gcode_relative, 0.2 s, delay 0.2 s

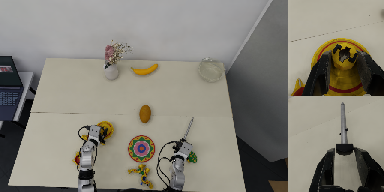R 345 -222 58, 85 -29 -44, -39 -91 -15, 25. L 403 203 77, 83 -24 -50, -28 -96 0, 32. Camera 72 -42 1107, 46 3 -89, 3 -100 -2

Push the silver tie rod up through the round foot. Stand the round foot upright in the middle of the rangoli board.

T1 G91 G1 X0.3 Y0.0 Z0.3 A0.0 B0.0 C0.0 S0.0
T2 G91 G1 X0.0 Y0.0 Z0.0 A0.0 B0.0 C0.0 S0.0
